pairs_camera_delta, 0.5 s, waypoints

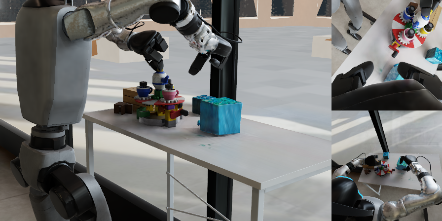R 84 -115 1275, -47 65 60, 36 -48 80, 40, tips -27 54 126, -27 101 119, -53 38 50. L -17 -133 1466, 50 81 30, 38 11 -92, 20, tips 21 70 121, 22 94 123, 50 39 48. Camera 372, 1 -97 -22

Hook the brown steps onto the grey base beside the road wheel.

R: position x=+0 y=+0 z=+0 rotation rx=+0.0 ry=-0.1 rz=+0.0 grip=+5 thumb thumb_x=+0 thumb_y=+1 thumb_z=+0 index index_x=+0 index_y=+0 index_z=+0 middle middle_x=+0 middle_y=+0 middle_z=+0 | L: position x=+0 y=+0 z=+0 rotation rx=-0.4 ry=-0.1 rz=-0.1 grip=+22 thumb thumb_x=+2 thumb_y=-8 thumb_z=+2 index index_x=+2 index_y=+5 index_z=+1
